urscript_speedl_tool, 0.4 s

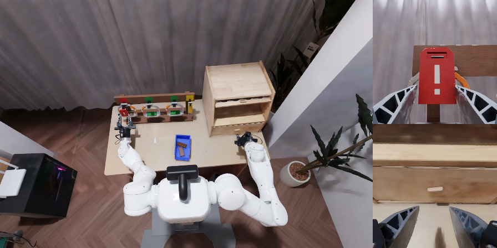R 366 1189 579, -9 65 76, 99 0 12, 44. L -455 1150 731, -5 -39 92, 100 0 5, 49. Camera 1333, -1 87 50, 100 1 0

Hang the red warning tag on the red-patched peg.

speedl(in_tool([0.000, 0.000, 0.000, 0.00, 0.00, 0.00]), a=5) # right
rq_move(121) # right
speedl(in_tool([-0.011, -0.002, 0.020, 0.00, 0.00, 0.00]), a=5) # left
rq_move(232) # left
